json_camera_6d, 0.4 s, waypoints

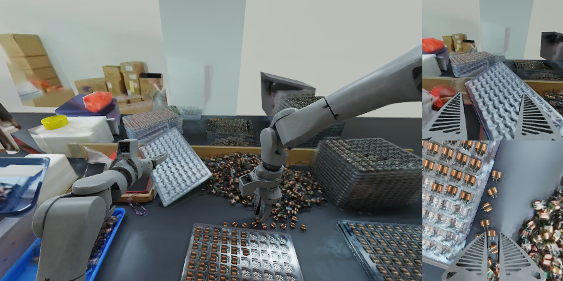R 184 285 647, -1 86 50, -23 -49 84, 23. L -246 60 687, 0 -17 98, 100 0 0, 119. Base. Camera 600, 1 -87 -50
{"right": {"position": [0.184, 0.285, 0.647], "rotation": [-0.973, 0.111, -0.204, -0.233, -0.490, 0.840], "gripper": 0.023}, "left": {"position": [-0.246, 0.060, 0.687], "rotation": [0.005, -0.985, -0.174, 1.000, 0.004, 0.004], "gripper": 0.119}, "base": [0.000, 0.000, 0.000]}

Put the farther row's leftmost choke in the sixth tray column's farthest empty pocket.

{"right": {"position": [0.185, 0.287, 0.649], "rotation": [-0.973, 0.111, -0.204, -0.233, -0.490, 0.840], "gripper": 0.025}, "left": {"position": [-0.247, 0.060, 0.688], "rotation": [0.013, -0.986, -0.166, 1.000, 0.012, 0.008], "gripper": 0.119}, "base": [0.000, 0.000, 0.000]}
